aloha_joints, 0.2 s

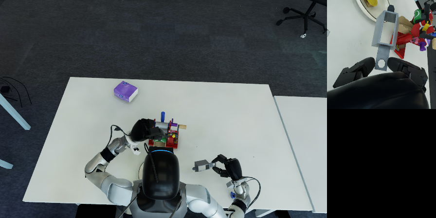R joints 21 -47 -26 21 9 -71 12, 175 -259 115, 33 78 -53, 66 21 72, 22, tips -14 70 128, -14 100 126, -50 43 60. L joints -44 55 -29 -21 12 -25 31, 232 -2 291, 11 -94 -32, -9 -33 94, 26, tips 7 65 124, 9 99 131, 45 40 55. Camera -152 3 1053, 56 -1 -83, 2 -100 3
[-0.768, 0.966, -0.510, -0.369, 0.218, -0.433, 0.540, 0.28, 0.007, 0.065, 0.124, 0.009, 0.099, 0.131, 0.045, 0.040, 0.055, 0.368, -0.825, -0.456, 0.362, 0.166, -1.233, 0.218, 0.23, -0.014, 0.070, 0.128, -0.014, 0.100, 0.126, -0.050, 0.043, 0.060]

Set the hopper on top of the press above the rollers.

[-0.768, 0.966, -0.510, -0.369, 0.218, -0.433, 0.540, 0.24, 0.007, 0.064, 0.124, 0.009, 0.100, 0.131, 0.045, 0.040, 0.055, 0.327, -0.900, -0.253, 0.367, 0.454, -1.268, 0.284, 0.00, -0.014, 0.070, 0.128, -0.014, 0.100, 0.126, -0.050, 0.043, 0.060]
